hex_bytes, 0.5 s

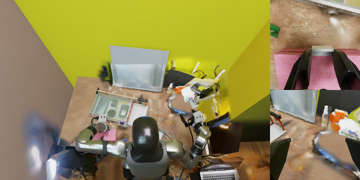R 303 965 385, -39 30 87, 92 4 40, 82. L -234 1107 335, 1 96 28, 100 0 -2, 30. Camera 1156, -2 87 50, 100 2 0

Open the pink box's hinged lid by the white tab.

8008008008008008000007EE7F76DA7F4B6080BFFF
